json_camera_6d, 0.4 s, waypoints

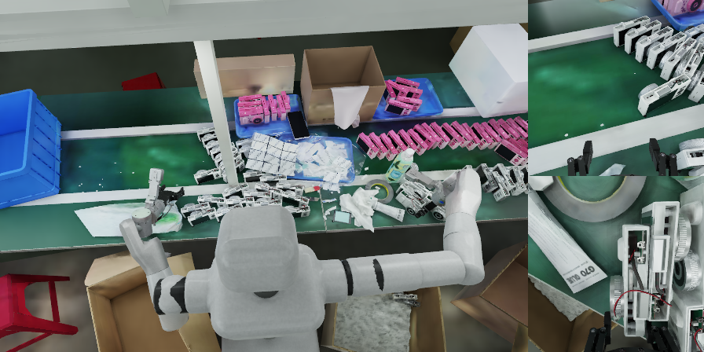R 642 146 1242, -3 44 90, 79 -54 29, 37. L -373 54 1238, 12 -41 91, 99 13 -7, 70. Camera 1216, -2 -49 -87
{"right": {"position": [0.642, 0.146, 1.242], "rotation": [-0.616, -0.714, 0.334, 0.788, -0.542, 0.293], "gripper": 0.037}, "left": {"position": [-0.373, 0.054, 1.238], "rotation": [0.091, -0.903, -0.419, 0.989, 0.132, -0.068], "gripper": 0.070}}

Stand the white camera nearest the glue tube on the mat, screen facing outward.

{"right": {"position": [0.640, 0.141, 1.230], "rotation": [-0.630, -0.703, 0.330, 0.776, -0.555, 0.299], "gripper": 0.000}, "left": {"position": [-0.373, 0.054, 1.238], "rotation": [0.091, -0.903, -0.419, 0.989, 0.132, -0.068], "gripper": 0.070}}
